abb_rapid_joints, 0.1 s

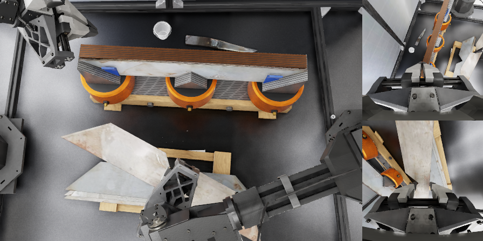R joints 18 34 -24 -22 89 -128, -85 8 142, 40 2 -92, -79 51 -33, 44. L joints 38 -22 29 -16 45 31, 197 149 264, 24 -61 -75, -96 -27 -8, 0. Camera -129 -23 805, 26 1 -97, -1 -100 -1
T_ROB_R: MoveAbsJ [17.6,33.9,-23.5,-22.0,89.0,-128.5], vmax, fine, tool0;
T_ROB_R: g_MoveTo 43.5;
T_ROB_L: MoveAbsJ [38.0,-22.3,29.0,-15.6,44.8,31.0], vmax, fine, tool0;
T_ROB_L: g_MoveTo 0.0;

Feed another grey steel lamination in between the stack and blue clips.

T_ROB_R: MoveAbsJ [20.8,30.0,-24.9,-28.1,91.4,-117.5], vmax, fine, tool0;
T_ROB_R: g_MoveTo 30.5;
